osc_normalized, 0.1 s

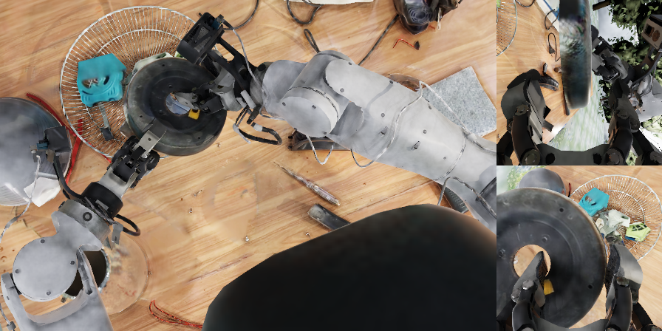R 517 -17 282, 57 60 -56, 57 -78 -26, 70. L 446 73 310, 57 -78 -26, -6 -36 93, 74. Camera 180 26 1110, 21 -9 -97, -39 -92 0

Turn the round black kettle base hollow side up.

[0.000, 0.000, 0.000, 0.000, 0.000, 0.000, 0.51, 0.010, -0.014, -0.004, 0.000, 0.000, 0.000, -0.24]
